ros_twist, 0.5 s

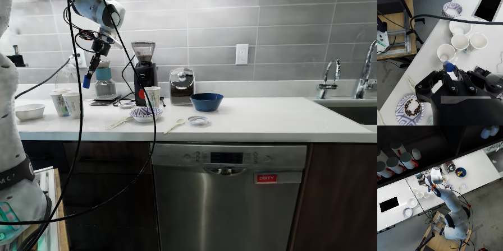R 293 523 192, -50 6 -86, 15 99 -1, 29. Camera 141 -564 297, 51 79 -34, 84 -55 -3

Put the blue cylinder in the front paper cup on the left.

twist: {linear: {x: -0.059, y: 0.018, z: 0.000}, angular: {x: 0.00, y: 0.01, z: 0.07}}
gripper: {position: 0.000}
